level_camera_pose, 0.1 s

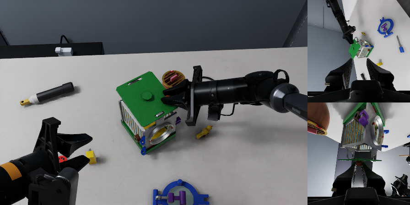R 37 543 411, -89 41 21, -19 8 -98, 16. L -132 451 217, 55 54 64, -20 83 -53, 40. Camera 719, 0 81 59, 100 0 0
R509636353411541521481508402016 L467613304555554564480583447040

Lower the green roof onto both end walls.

R509636353413546520480505402000 L467613304555554564480583447041
